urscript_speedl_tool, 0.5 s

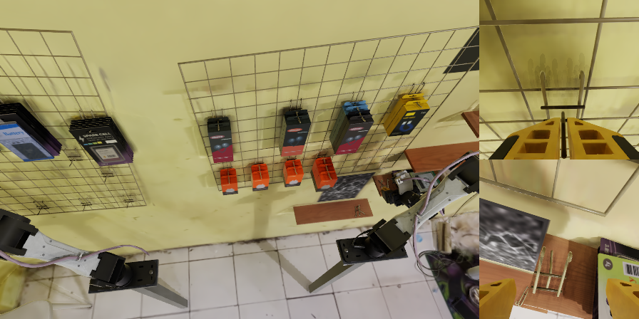R 601 1051 510, -11 57 81, 92 -26 31, 65. L -840 751 385, -14 38 91, 99 12 9, 4. Camera 1144, -2 85 52, 100 2 0

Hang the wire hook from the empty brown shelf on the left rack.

speedl(in_tool([0.000, 0.000, 0.000, 0.00, 0.00, 0.00]), a=5) # right
rq_move(80) # right
speedl(in_tool([-0.019, 0.000, 0.017, -0.01, -0.02, -0.02]), a=5) # left
rq_move(255) # left
